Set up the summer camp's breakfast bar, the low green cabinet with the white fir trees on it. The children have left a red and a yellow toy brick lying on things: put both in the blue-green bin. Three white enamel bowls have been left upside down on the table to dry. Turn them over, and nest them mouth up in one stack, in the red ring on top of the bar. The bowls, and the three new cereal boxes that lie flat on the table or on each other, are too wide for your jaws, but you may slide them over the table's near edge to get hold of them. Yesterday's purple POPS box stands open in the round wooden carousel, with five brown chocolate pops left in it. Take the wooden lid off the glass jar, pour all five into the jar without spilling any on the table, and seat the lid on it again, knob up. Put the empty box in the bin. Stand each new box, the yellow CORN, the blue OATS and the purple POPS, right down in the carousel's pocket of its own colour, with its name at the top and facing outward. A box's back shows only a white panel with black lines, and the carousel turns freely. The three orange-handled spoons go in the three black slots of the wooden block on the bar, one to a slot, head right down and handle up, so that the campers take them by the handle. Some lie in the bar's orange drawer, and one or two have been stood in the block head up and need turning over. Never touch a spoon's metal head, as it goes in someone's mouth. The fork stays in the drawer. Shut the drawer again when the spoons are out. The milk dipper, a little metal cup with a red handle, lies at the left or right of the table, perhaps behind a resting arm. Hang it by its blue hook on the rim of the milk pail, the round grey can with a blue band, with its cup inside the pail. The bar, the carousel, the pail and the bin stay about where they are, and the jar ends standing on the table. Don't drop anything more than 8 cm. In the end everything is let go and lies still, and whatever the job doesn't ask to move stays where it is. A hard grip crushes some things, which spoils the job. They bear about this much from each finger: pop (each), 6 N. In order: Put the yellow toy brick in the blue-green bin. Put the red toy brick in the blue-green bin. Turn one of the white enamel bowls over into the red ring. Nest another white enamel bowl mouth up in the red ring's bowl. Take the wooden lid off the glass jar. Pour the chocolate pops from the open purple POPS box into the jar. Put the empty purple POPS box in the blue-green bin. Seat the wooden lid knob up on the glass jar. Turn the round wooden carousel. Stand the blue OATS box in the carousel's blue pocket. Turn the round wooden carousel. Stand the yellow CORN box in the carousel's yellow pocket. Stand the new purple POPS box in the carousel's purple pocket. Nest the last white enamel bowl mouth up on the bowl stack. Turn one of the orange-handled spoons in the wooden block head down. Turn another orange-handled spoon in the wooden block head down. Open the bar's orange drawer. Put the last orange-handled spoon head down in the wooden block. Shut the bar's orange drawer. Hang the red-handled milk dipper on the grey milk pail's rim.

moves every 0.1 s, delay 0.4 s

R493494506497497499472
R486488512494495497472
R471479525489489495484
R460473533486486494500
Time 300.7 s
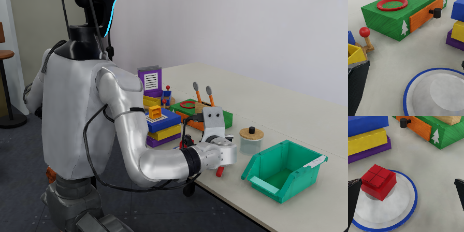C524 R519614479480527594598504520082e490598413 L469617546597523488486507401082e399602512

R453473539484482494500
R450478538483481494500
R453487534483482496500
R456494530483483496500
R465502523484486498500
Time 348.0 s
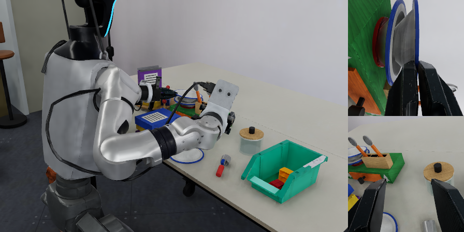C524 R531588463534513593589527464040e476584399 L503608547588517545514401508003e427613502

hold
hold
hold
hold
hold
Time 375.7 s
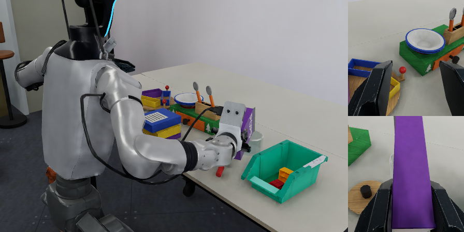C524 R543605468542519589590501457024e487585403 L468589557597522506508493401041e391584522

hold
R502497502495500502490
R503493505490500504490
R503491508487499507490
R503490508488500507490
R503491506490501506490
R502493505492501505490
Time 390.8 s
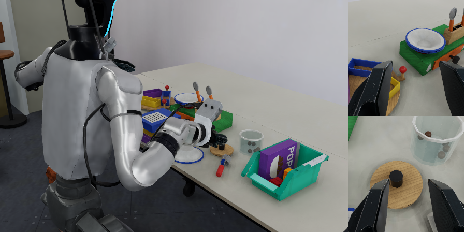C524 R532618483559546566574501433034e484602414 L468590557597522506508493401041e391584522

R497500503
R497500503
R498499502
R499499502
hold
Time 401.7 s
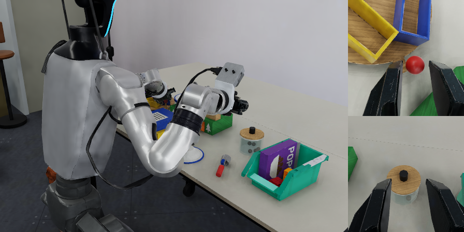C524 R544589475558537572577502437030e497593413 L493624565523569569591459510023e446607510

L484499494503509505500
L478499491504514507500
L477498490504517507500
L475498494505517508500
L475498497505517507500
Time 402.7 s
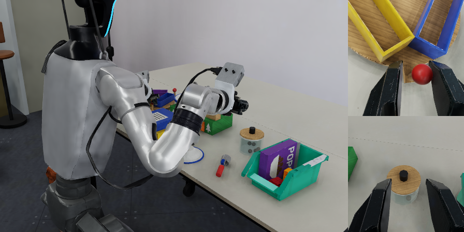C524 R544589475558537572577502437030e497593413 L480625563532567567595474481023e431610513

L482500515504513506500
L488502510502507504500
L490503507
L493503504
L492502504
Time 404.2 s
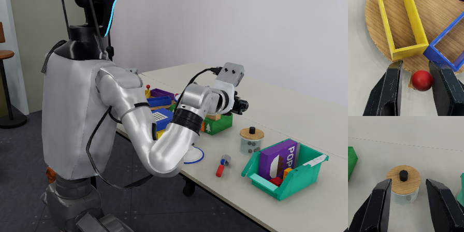C524 R544589475558537572577502437030e497593413 L469625569541566563588488454023e417606519

L491477478500504499500
L495478478501507498500
L504483481503515500500
L511487484505522501500
L518489484506530503500
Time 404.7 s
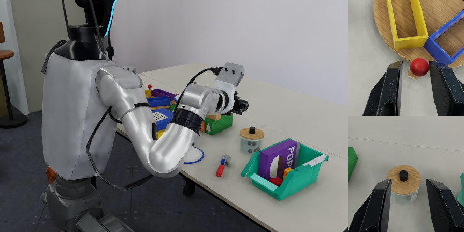C524 R544589475558537572577502437030e497593413 L465621565540566563589489455023e415606519

L521490483507535504500e483477520
L520490484509535504500e481473521
L520492483508534504500
L522492481508535502500
L522491481510536503500
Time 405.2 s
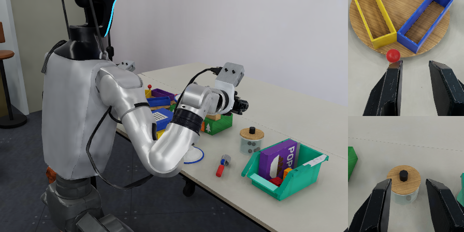C524 R544589475558537572577502437030e497593413 L469614559558563551568496427023e411601522

L526490476512541503500
L528489473514543503500
L529491468516545504500
L529494465517545504500
L529497462518545504500
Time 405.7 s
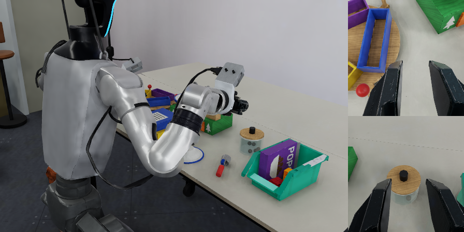C524 R544589475558537572577502437030e497593413 L479610550575563521518511402023e407589531

L528499461519544504500
L528501459520542503500
L527504457521541503500
L522504465518532502500
L517504474514525502500
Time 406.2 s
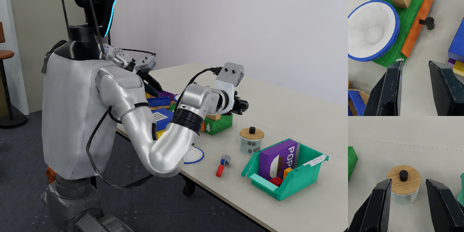C524 R544589475558537572577502437030e497593413 L492605533574565484452534419023e415579538

L509502488508513501500
L505500497504505500500
L502498501
L503495501
L503495501
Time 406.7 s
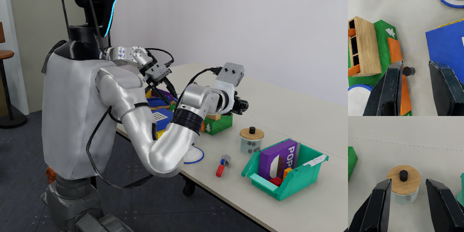C524 R544589475558537572577502437030e497593413 L501606518560573467421546459023e428578541

L503495501
L503495501
L503496501
L502497501
L501499501
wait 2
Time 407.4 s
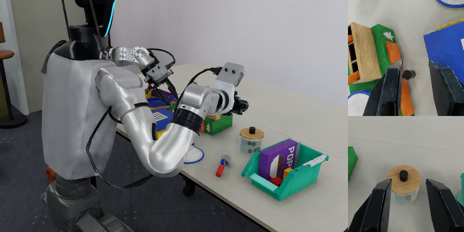C524 R544589475558537572577502437030e497593413 L501606518560573467421547460023e430578541

hold
L505510504
L510519508
L512527510
L511529511
L507520507
L502511504
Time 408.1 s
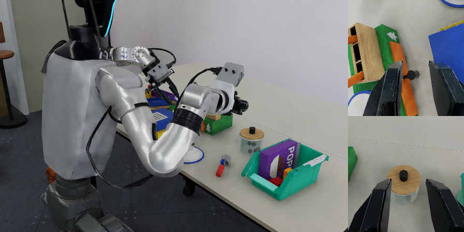C524 R544589475558537572577502437030e497593413 L503608520561572468422548460023e430579541

L492504494
L484503486
L479501481
L478500480
L485500485
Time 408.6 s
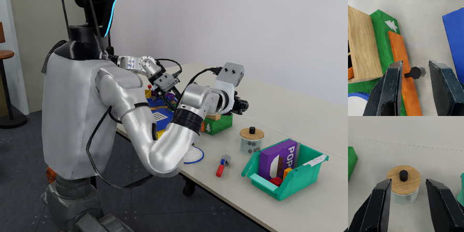C524 R544589475558537572577502437030e497593413 L506615522561573468422548460023e432582540

L492501491
L497501496
L498502498
L498502498
L498502498
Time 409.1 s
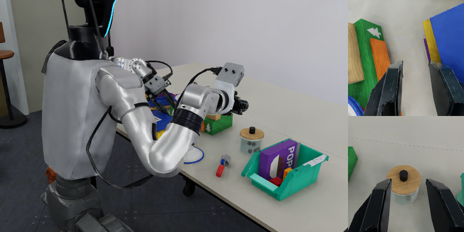C524 R544589475558537572577502437030e497593413 L500615517561573469422548461022e427582540

L498502498
L498502498
L498502499
hold
hold
hold
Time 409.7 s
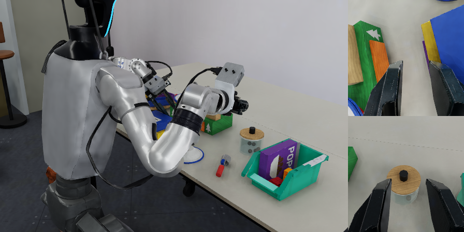C524 R544589475558537572577502437030e497593413 L499615516561573468422548460022e427582540

hold
L502490502
L505479504
L504470505500501498500
L501468504500501496500
L490477502500503490500
L482484499500505484500
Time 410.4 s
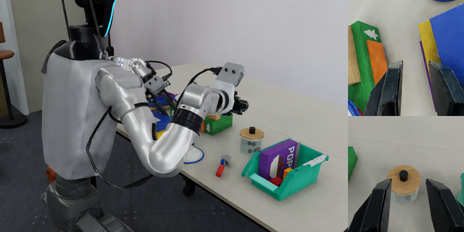C524 R544589475558537572577502437030e497593413 L499613516559574467421546461022e426581540

L475489498501508477500
L474487496502511472500
L472488495503512470500
L472488495505512468500
L471492496506511468500
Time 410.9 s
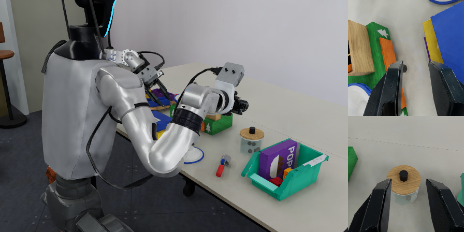C524 R544589475558537572577502437030e497593413 L492607518567566465426555462022e417577539

L469495496508510468500
L469503492510508469500
L470509490512505471500e479517481
L473516486514501473500e478527474
L475520484516498474500
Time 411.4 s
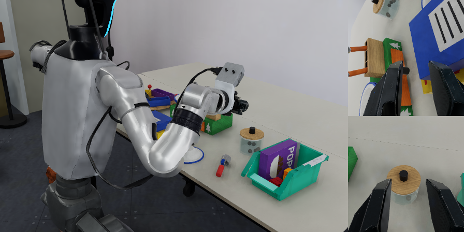C524 R544589475558537572577502437030e497593413 L478606517584536458451583474022e399574532

L480522483517497478500
L483523483516496481500
L489516488510498489500
L493509492504500496500
L495505495
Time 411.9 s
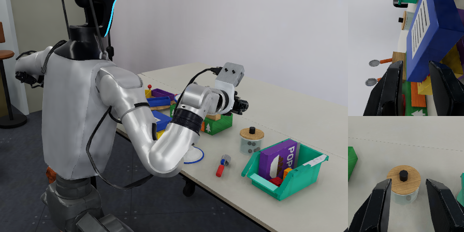C524 R544589475558537572577502437030e497593413 L467613511593507463489599491022e391581523

L497502496
L497502497
L497502497
L498502497
L498501498
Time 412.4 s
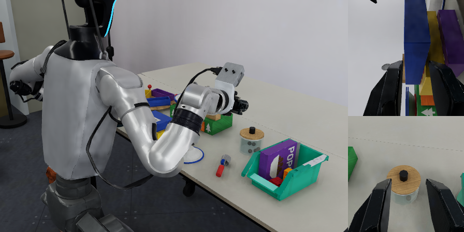C524 R544589475558537572577502437030e497593413 L465616509594502465499600502022e389586517

hold
hold
hold
hold
L500500500500500500514
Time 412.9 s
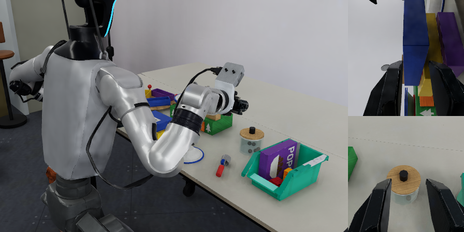C524 R544589475558537572577502437030e497593413 L464616508594502465498600500022e389586517

L500500500500500500514
L500500500500500500508
hold
hold
hold
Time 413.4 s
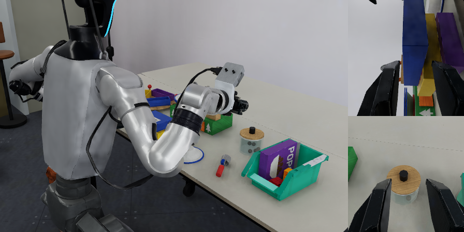C524 R544589475558537572577502437030e497593413 L464616508594502465498600500035e389587517

L509500497
L517500493
L525500489
L527499488499498500500
L526500489
L523500490
L514500494
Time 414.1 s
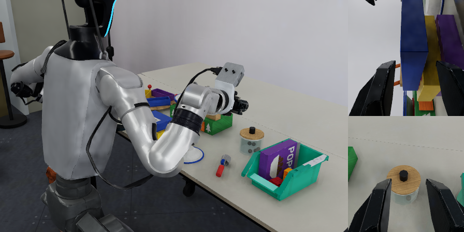C524 R544589475558537572577502437030e497593413 L470617506594502465498600501036e391590516

L506499496
L502499498
L502498499
L502498499
L502498499
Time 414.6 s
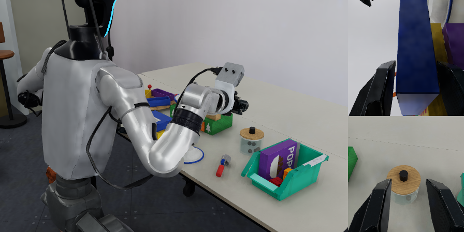C524 R544589475558537572577502437030e497593413 L477617503594503466497600501036e394595515

L501498499
hold
hold
hold
L500500500500500500464
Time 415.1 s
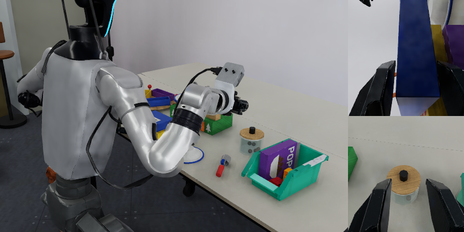C524 R544589475558537572577502437030e497593413 L477617503594502466498600500036e394595515

L500500500500500500464
L500501501500500500476
L500501501500500500476
L500501500500500500476
hold
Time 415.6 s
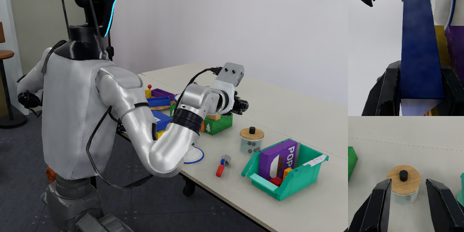C524 R544589475558537572577502437030e497593413 L477616502594502466498600500024e394595515

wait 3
L500491501
L501480502
L504474509496499501490
L508472515492498500490
L514477530485496502490
L519479539479494503490
L521480552473489506490
L519480557469485509490
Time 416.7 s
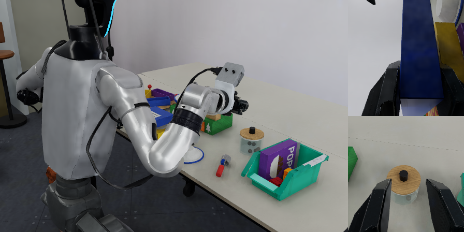C524 R544589475558537572577502437030e497593413 L479610506594503467495600495024e395593519

L514476557469479510490
L511473556470473511490
L505473545474472510490
L502474538478473510490
L499478534481475510490
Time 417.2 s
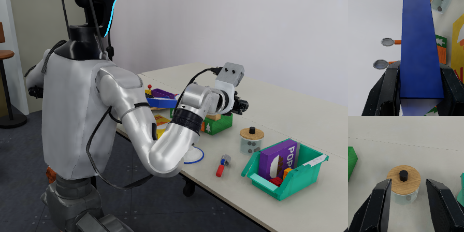C524 R544589475558537572577502437030e497593413 L486604528599506487488588455024e398589525

L499480533481475510490e508498508
L498484534480476509490e516502512
L497487534479475509490
L496493538476475510490
L497496539473474510490
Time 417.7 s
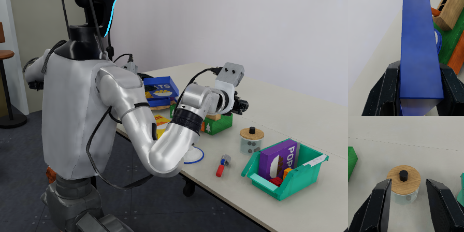C524 R544589475558537572577502437030e497593413 L487597543596523518498568427024e399586528

L495504540474476510490
L494508537477479509490
L494512531484485506490
L497511526491490502490
L499506517497494500490
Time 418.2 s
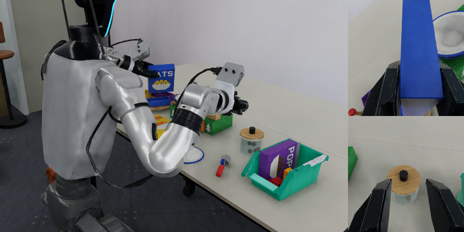C524 R544589475558537572577502437030e497593413 L488594557582545536519538410024e411587534

L501496512501497498490
L501491507502498498490e499495502
L501490506502499498490
L502489505503499497490
L502488506503499496490
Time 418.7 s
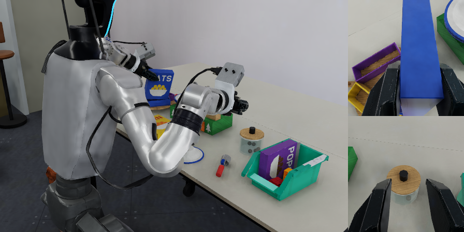C524 R544589475558537572577502437030e497593413 L486601564572558538529525407024e417586537

L501490505502499497490
L500492504502499498490
L500496503
L499499502
hold
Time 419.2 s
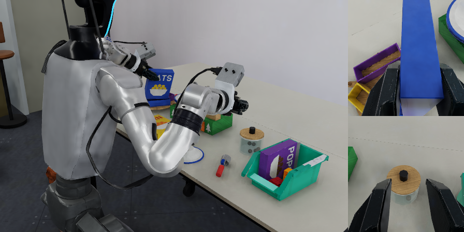C524 R544589475558537572577502437030e497593413 L487599565573557538529525408024e417586537

hold
hold
hold
L498504501500503500490
L496507502501506499490
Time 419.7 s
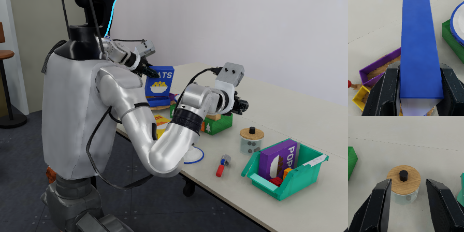C524 R544589475558537572577502437030e497593413 L486598566574555539530526408024e415585537

L497509502501506499490
L500508500501505499490
L504505499500503499490
L504505500500501499490
L502506499500501497490
L500505498501502495490
L497504498502503493490
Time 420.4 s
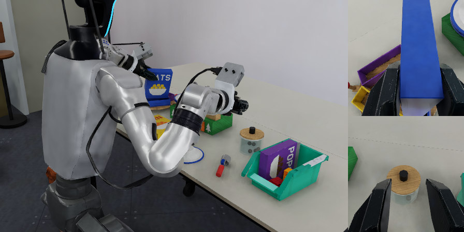C524 R544589475558537572577502437030e497593413 L485601567576554536525527407024e412585536

L497503497502503493490
L498502496501502495490
L499502495500502496490
L500502494498502498490
L500502494497501499490
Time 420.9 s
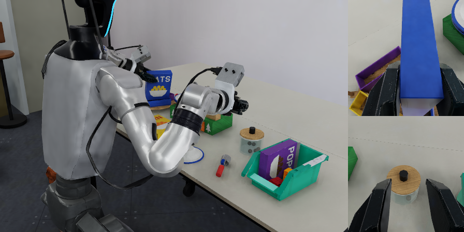C524 R544589475558537572577502437030e497593413 L485603567580548536525527407024e409587534

L500503496495501500490
L499504498494500499490
L499504500492501498490
L499504502492500498490
L498506504489501498490
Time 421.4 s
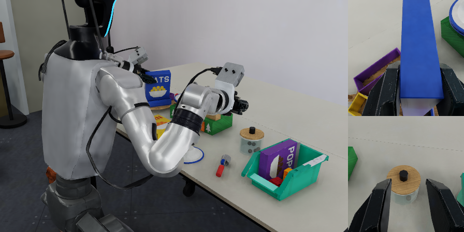C524 R544589475558537572577502437030e497593413 L484603567582545535525526407024e407588533

L498508506486501498490
L497510507484501498490
L495513508484500498490
L495518506487500500490
L495522505489499501490
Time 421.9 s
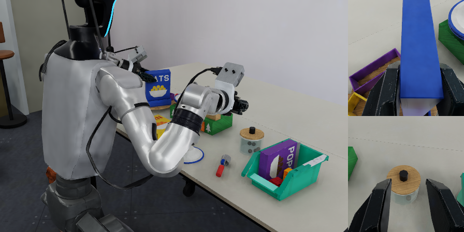C524 R544589475558537572577502437030e497593413 L484602568585544529524515404024e408588533

L495522501492499503490
L495522499494499505490
L493522498495498506490
L493522498495498506490
L493522498495497506490
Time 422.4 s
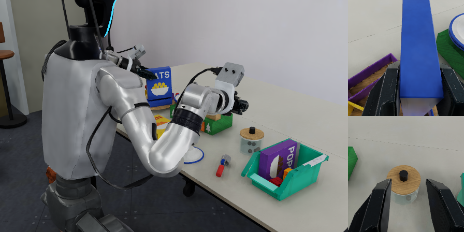C524 R544589475558537572577502437030e497593413 L485601571589540521522502403024e410587534

L493522498495497507490
L493522498495498507490
L492522498495498507490
L492522498495498507490
L493522498495498507490
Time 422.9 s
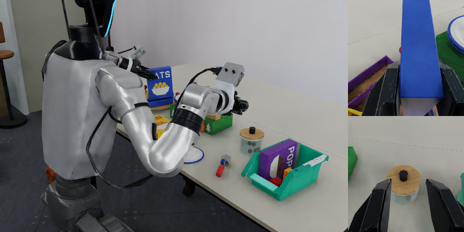C524 R544589475558537572577502437030e497593413 L485601571589539521522502402024e410588534

L492522499495498507490
L492522499495498507490
L492522498495498507490
L500500500500500500490
hold
L499502500
L499503499
L499503499
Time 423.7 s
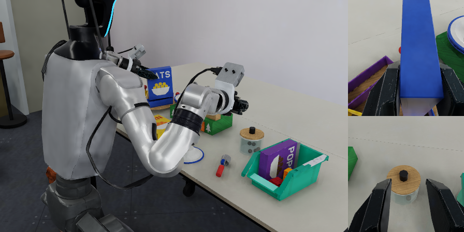C524 R544589475558537572577502437030e497593413 L485601572589540521522502402024e410588534

L499503499
L499492499
L499481499
L501482498
L503487497
L502495498
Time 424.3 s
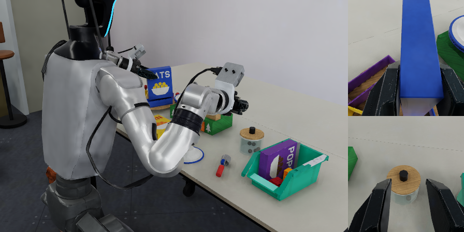C524 R544589475558537572577502437030e497593413 L485601572589541522523503403024e410587534

L502495498
L502495498
L502495498
L502496499
L501498499
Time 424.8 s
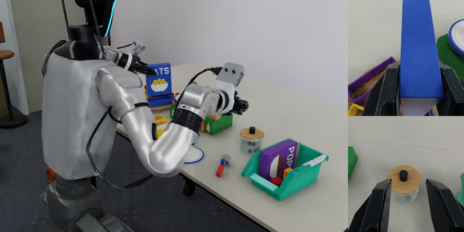C524 R544589475558537572577502437030e497593413 L484598572588542522523502403024e410585535

hold
hold
hold
hold
L502501497503496504490
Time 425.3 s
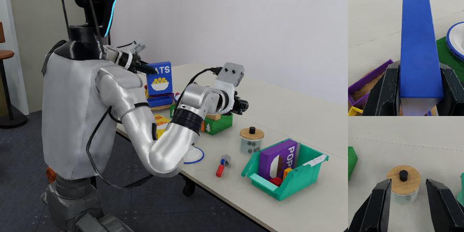C524 R544589475558537572577502437030e497593413 L485597572589541521522502403024e410585535

L504501494506492509490
L507503490509489514490
L508506487509487516490
L506509487508488516490
L504510488507489516490
L500509494505493511490
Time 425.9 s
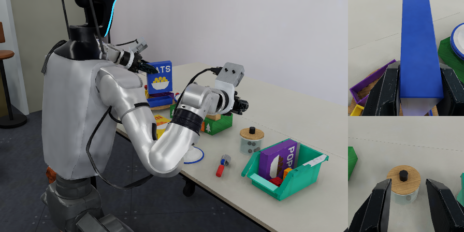C524 R544589475558537572577502437030e497593413 L486595571584545532530511405024e413585536

L499508496502497506490
L498506500501499503490
L500504499
L501503498
L501503498
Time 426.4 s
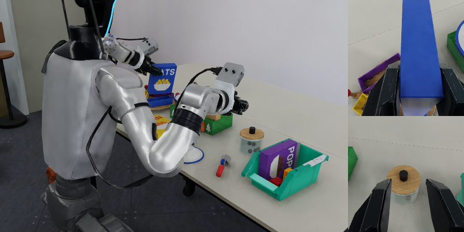C524 R544589475558537572577502437030e497593413 L488597567570553547539526412024e422587537

L501503499
hold
hold
hold
hold
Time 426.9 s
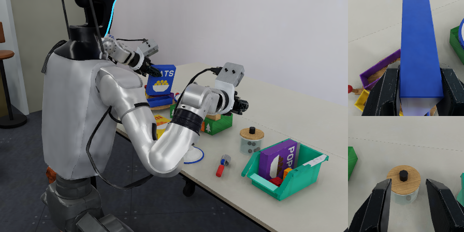C524 R544589475558537572577502437030e497593413 L488598567570555547539526412024e422587537

hold
hold
hold
hold
L500505500
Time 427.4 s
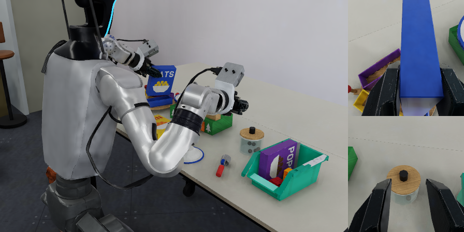C524 R544589475558537572577502437030e497593413 L488598567570555547539526412024e422588537

L500509501501499500490
L500511501
L500510501
L501507502
L503506502
L500505501502500498490
L498505499503501496490
